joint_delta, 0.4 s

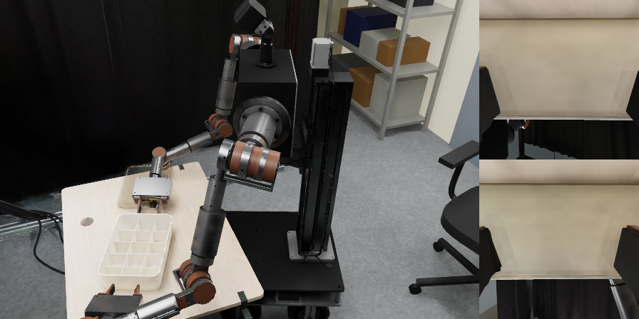R joints -77 101 80 -63 68 61 85, 502 122 52, 1 95 -32, -100 1 0, 69. L joints -98 -65 58 -64 -85 113 -76, 507 489 55, -1 -95 -32, 100 -2 0, 71. Torso joints 413. Base. Camera 136 1370 1153, 1 -83 -56, -100 -2 0

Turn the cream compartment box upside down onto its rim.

R520498466540539463485500 L500484502493499494498501
